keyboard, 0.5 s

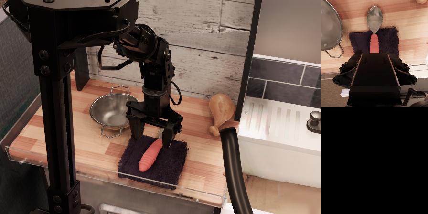R -12 507 501, -3 100 -7, 92 0 -40, 45. Camera 560, 0 66 75, 100 0 0

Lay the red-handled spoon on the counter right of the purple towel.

> a3 f19 x1
